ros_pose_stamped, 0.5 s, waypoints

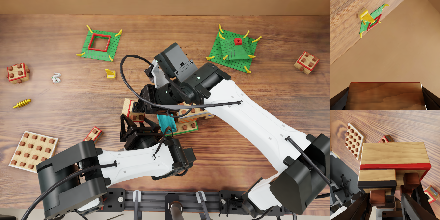R 235 86 214, -7 68 -73, 19 -71 -68, 30. L 225 120 164, 85 48 -22, -22 69 69, 63. Camera -7 14 837, 36 2 -93, 2 -100 -1
right_pose: {position: {x: 0.2349, y: 0.0860, z: 0.2143}, orientation: {x: -0.924, y: -0.103, z: -0.004, w: 0.369}}
right_gripper: {position: 0.0297}
left_pose: {position: {x: 0.2248, y: 0.1199, z: 0.1636}, orientation: {x: 0.104, y: 0.774, z: 0.378, w: 0.497}}
left_gripper: {position: 0.0632}

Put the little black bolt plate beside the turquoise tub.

right_pose: {position: {x: 0.2340, y: 0.0866, z: 0.2202}, orientation: {x: -0.920, y: -0.108, z: -0.009, w: 0.377}}
right_gripper: {position: 0.0310}
left_pose: {position: {x: 0.2214, y: 0.1246, z: 0.1555}, orientation: {x: 0.095, y: 0.789, z: 0.379, w: 0.474}}
left_gripper: {position: 0.0225}
